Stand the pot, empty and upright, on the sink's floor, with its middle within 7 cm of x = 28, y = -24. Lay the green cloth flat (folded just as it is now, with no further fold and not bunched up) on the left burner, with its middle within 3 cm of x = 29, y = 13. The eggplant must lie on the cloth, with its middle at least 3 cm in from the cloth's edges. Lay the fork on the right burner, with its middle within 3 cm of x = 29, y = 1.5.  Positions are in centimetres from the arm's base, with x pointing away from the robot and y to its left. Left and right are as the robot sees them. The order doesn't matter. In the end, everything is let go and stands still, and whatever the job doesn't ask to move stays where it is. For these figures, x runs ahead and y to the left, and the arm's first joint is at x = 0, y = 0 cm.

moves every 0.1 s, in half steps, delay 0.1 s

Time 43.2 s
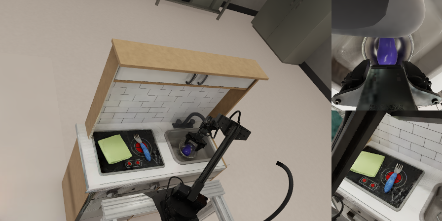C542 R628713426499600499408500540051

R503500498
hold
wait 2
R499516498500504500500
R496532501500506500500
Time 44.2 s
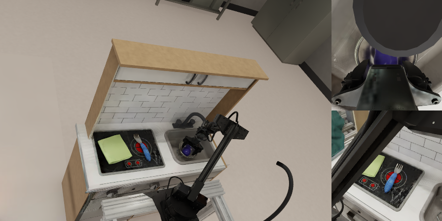C542 R629722426500600500410500545051

R498514504
R498510501
R498504501500498500460
R498502501500498500460
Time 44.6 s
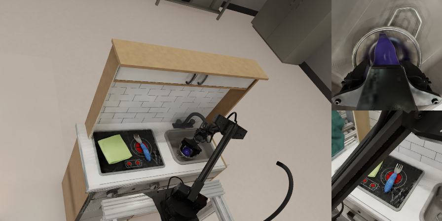C542 R629725426500600500411500545045

R497500502500498500461
R497500502500498500462
R497500502500498500463
R497500502500498500463
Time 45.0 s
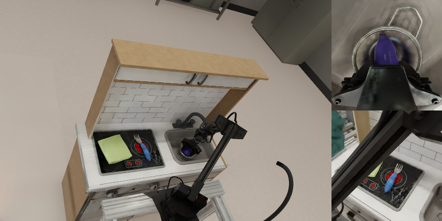C542 R629725426500600500411500545038

R498486501
R498472501
R497452502
R496434501
R492422503
R486426497
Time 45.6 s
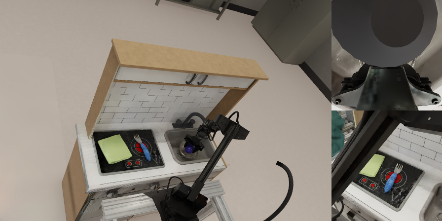C542 R629716427500600500411500545038

R481440493
R478454493
R481474493
R488488496
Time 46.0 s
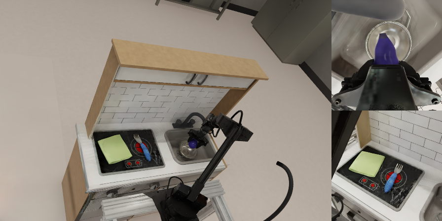C542 R627707426500600501411499545038

R492494496
R492496496
R492496496
R492496496
R492494496
R492494496
R492494496
R493496497
R493494497
R493494497
R493496497
R493496497
R493494497
R493494497
R493496497
R493496497
R493494497
R493494497
R493496497
R493496497
R493494497
R493494497
R493496497
R469486489
R446476481
R430470477
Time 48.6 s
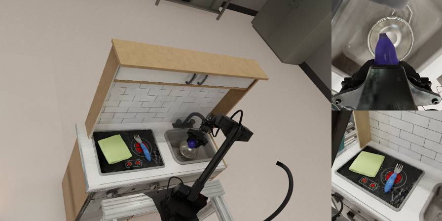C542 R624705424500600500411500547038

R424472476
R427474477
R427480477
R424484476
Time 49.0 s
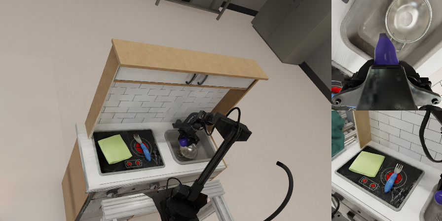C542 R611701419500600499411500546038

R422488473
R446490483
R448494484
R436496480
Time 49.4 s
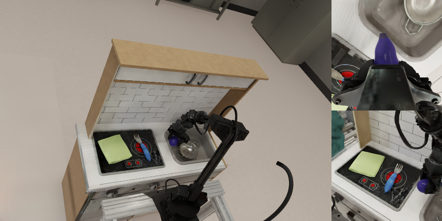C542 R600700415500600498411501546038

R423496472
R445496482502494499490
R447496482
R437496477
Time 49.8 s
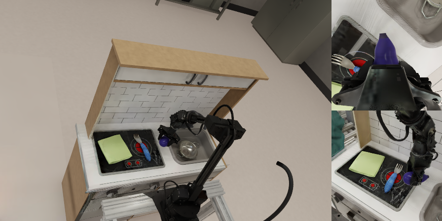C542 R589700412501600498412501547038

R423496472501494502490
R446496481501492502490
R449498481502494499490
R436498476
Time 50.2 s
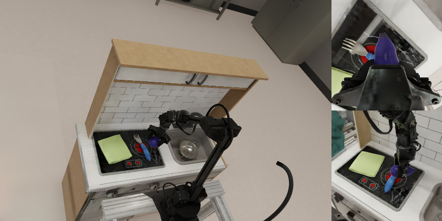C542 R578700408501600499411502546038

R422496470501494502490
R448498480501492502490
R451498480500494500490
R436498476
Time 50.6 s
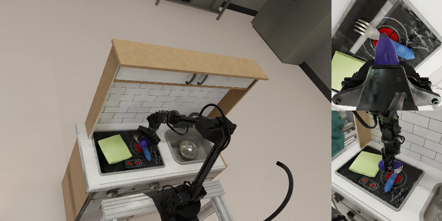C542 R568700404501600499411502546038

R422498473503494501490
R448498480500492500490
R450506476499494498490
R440508475
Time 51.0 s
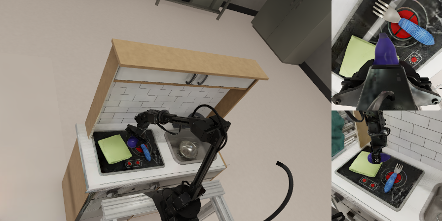C542 R555699401500600502412499548037

R435510471499494498490
R452506479497492499490
R473518484
R482526488
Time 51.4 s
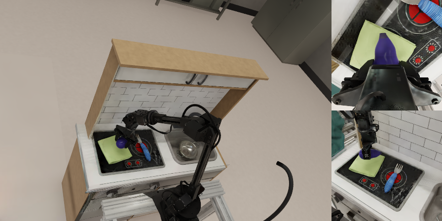C542 R546701398500600501411499545037

R482528488
R483522492
R486518493
R488512493
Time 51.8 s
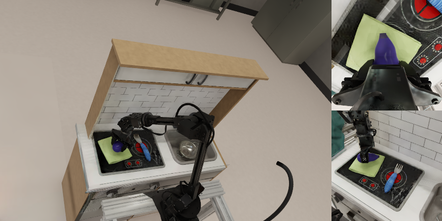C542 R544707396502600500411502545037

R489510495
R493512497
R495514496
R495514496
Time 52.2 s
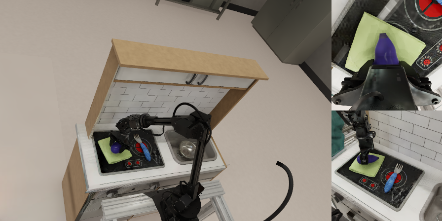C542 R544709396502600500411501545037

R495510496
R495506496
R497506495
R497506495
R497506495
R497506495
R497506495
R497506495
R497506495
R497504495
R497506495
R497504495
R497504495
R497504495
R497504495
R497506495
R498504497
R498504497
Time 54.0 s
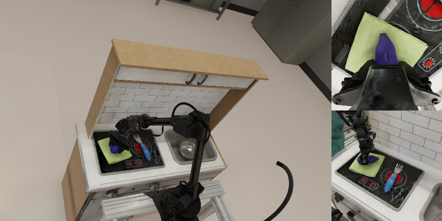C542 R543709396501600500411501545037

R498504497
R498504497
R499504496
R498504497
R498504497
R499504496
R498504497
R498504497
R498504497500500500519
R499504496500500500519
R499504496500500500516
R498498497
R499496498
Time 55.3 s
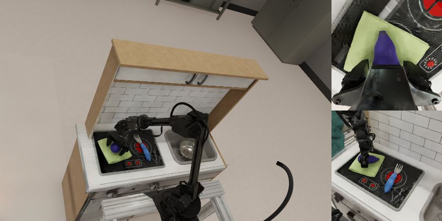C542 R543711396501600500411501545055

R497496499
R499496498
R499476498
R499458498
R499432498
R499408498
R508408483
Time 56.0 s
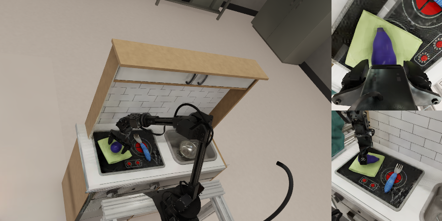C542 R544702395503600499411503545055

R513412469
R518432462
R521454462
R513476477
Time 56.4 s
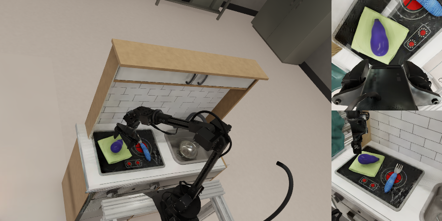C542 R546690391500600501411500545055

R507488488
R504494492
R504492495
R504492495
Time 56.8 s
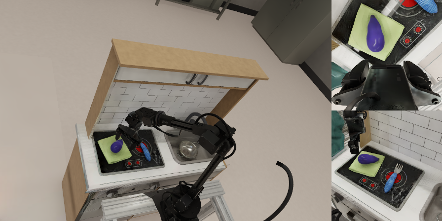C542 R546689389500600501411500545055

R504492495
R504492495
R504492495
R504492495
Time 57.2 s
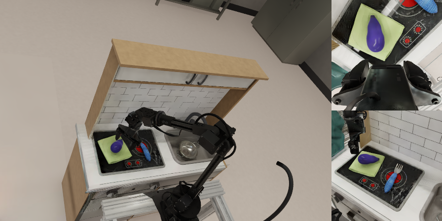C542 R546689389500600501411500545055

R504492495
R504492495
R504494495
R504494495
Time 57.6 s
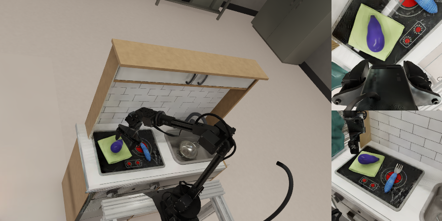C542 R546688389500600501411500545055

R504492495
R504492495
R504494495
R504494495
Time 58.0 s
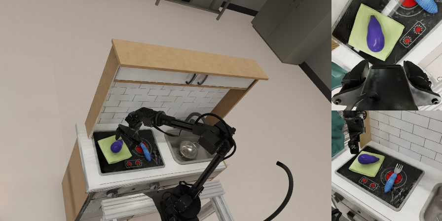C542 R546688389500600501411500545055

R504492495
R504492495
R504494495
R504492495
R504492495
R504492495
R504494495
R504494495
R504492495
R504494495
R504494495
R504492495
R504492495
R504494495
R504494495
R504492495
R504492495
R504494495
done
